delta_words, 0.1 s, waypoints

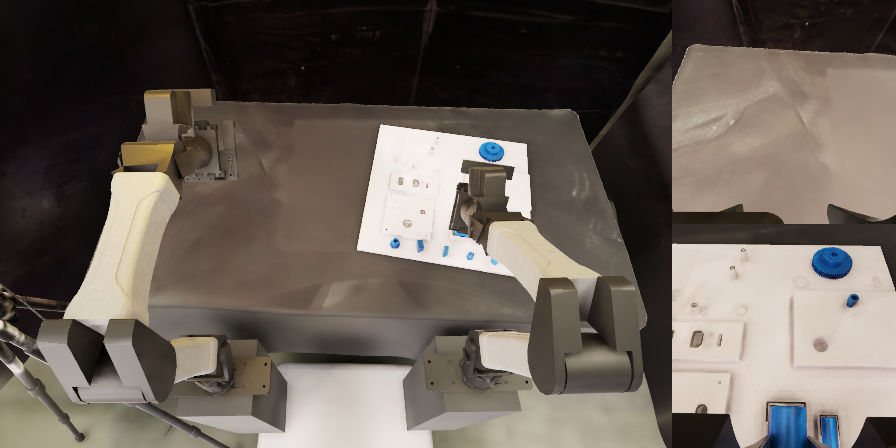R 273 777 456, 14 72 68, 98 0 -19, 29. L -241 609 476, -1 69 72, 100 0 2, 73. Camera 821, -1 86 51, 100 1 0

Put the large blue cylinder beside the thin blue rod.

R down 3 away 1 tipnear 1 close 29 L right 0 tipaway 0
